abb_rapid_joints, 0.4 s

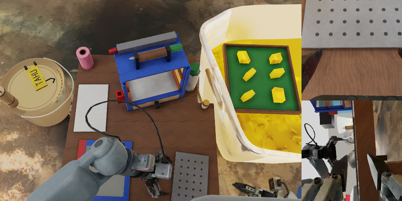R joints -85 37 -1 69 84 -27 -78, 203 -218 1, 37 93 0, -1 0 -100, 31. L joints 66 -45 3 -124 12 32 64, 214 16 36, -6 -61 -79, -100 10 0, 101. Camera 94 79 969, 40 1 -92, 4 -100 0
T_ROB_R: MoveAbsJ [-84.8,36.7,-1.4,68.6,84.0,-27.2,-78.4], vmax, fine, tool0;
T_ROB_R: g_MoveTo 31.0;
T_ROB_L: MoveAbsJ [66.3,-45.4,2.8,-123.6,12.3,31.8,64.1], vmax, fine, tool0;
T_ROB_L: g_MoveTo 101.4;

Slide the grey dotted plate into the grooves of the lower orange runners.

T_ROB_R: MoveAbsJ [-84.7,36.6,-1.5,68.6,84.1,-27.1,-78.4], vmax, fine, tool0;
T_ROB_R: g_MoveTo 30.3;
T_ROB_L: MoveAbsJ [67.3,-46.5,3.9,-120.2,13.4,28.7,62.4], vmax, fine, tool0;
